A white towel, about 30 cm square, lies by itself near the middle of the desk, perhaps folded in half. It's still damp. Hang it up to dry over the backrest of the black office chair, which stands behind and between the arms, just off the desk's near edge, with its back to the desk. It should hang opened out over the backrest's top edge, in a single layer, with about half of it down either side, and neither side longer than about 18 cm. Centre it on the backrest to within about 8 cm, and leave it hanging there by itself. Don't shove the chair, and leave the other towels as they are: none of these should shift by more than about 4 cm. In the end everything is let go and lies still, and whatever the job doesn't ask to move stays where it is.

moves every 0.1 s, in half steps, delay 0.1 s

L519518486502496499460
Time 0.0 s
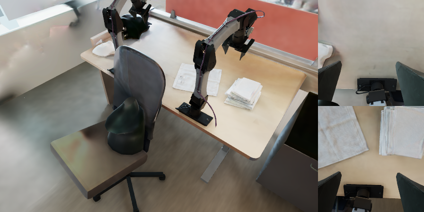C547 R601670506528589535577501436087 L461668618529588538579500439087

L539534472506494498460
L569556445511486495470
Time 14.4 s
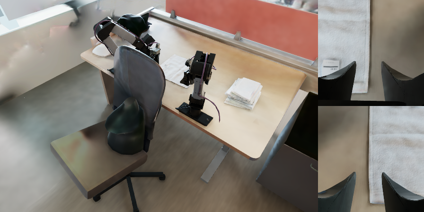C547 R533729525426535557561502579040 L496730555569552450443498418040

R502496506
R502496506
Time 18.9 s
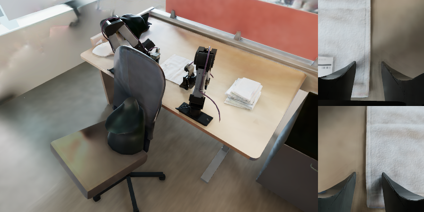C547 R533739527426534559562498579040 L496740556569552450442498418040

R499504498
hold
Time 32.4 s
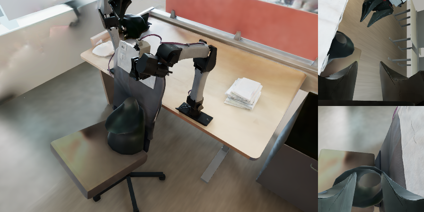C547 R465648445428531562569521569039 L452617507552533421472419448035

R489378495468502534500
R485386493472502530500
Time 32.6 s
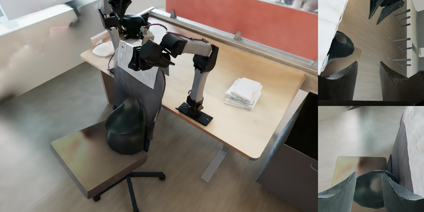C547 R466636446425528560566535566039 L452617507552533421472419448035

R483416490479500523500
R483442490485500516500
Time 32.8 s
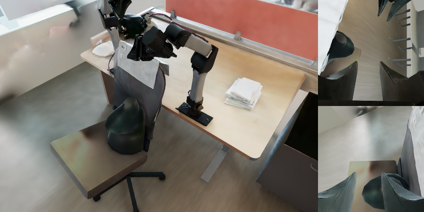C547 R465627446423525559563545563039 L452617507552533421472419448035

R485474493490500507500
R485494493
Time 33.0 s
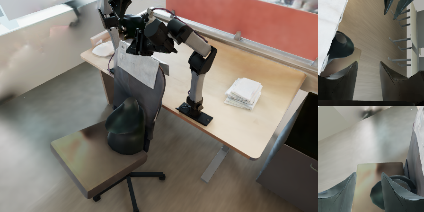C547 R465623446422524558562548562039 L452617507552533421472419448035

R486504491
R486506491
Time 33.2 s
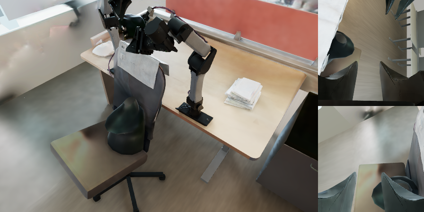C547 R465623446423524559562548562039 L452617507552533421472419448035

R486506491
R486506491
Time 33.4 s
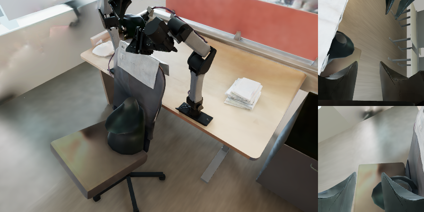C547 R465623446423524559562548562039 L452617507552533421472419448035

R488504491
R492504493
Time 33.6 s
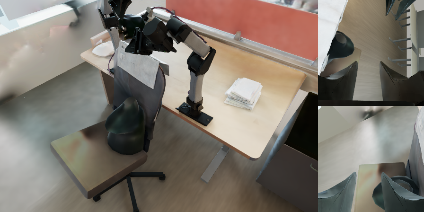C547 R464623445423524559562549562039 L452617507552533421472419448035

R498502497
hold
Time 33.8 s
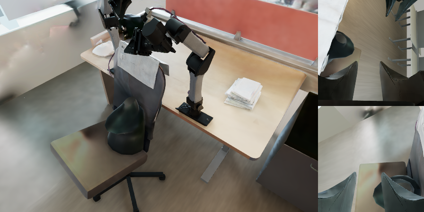C547 R463623445423525558562549561039 L452617507552533421472419448035

hold
hold
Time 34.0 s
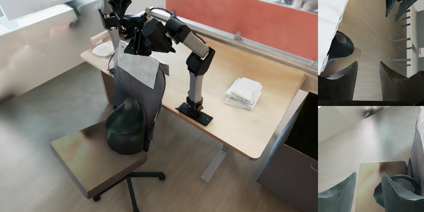C547 R463624445423525558562549561039 L452617507552533421472419448035

hold
hold
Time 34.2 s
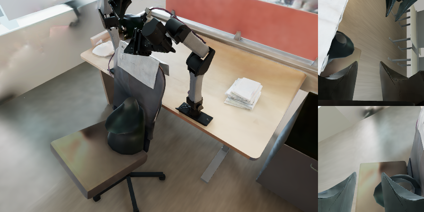C547 R463624445422525558562549561039 L452617507552533421472419448035

hold
hold
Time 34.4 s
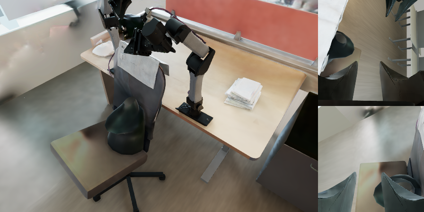C547 R463624445422525558562549561039 L452617507552533421472419448035

hold
hold
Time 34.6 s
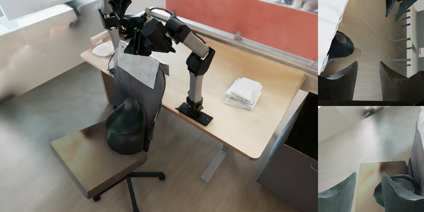C547 R463624445422525558562549561039 L452617507552533421472419448035

hold
hold
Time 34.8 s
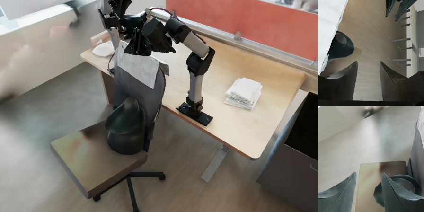C547 R463624445422525558562549561039 L452617507552533421472419448035

hold
hold
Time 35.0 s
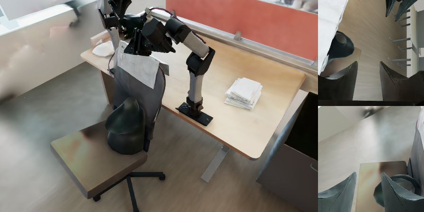C547 R463624445422525558562549561039 L452617507552533421472419448035

hold
hold
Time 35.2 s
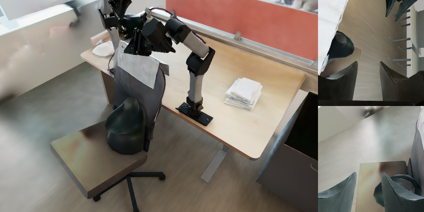C547 R463624445422525558562549561039 L452617507552533421472419448035

done
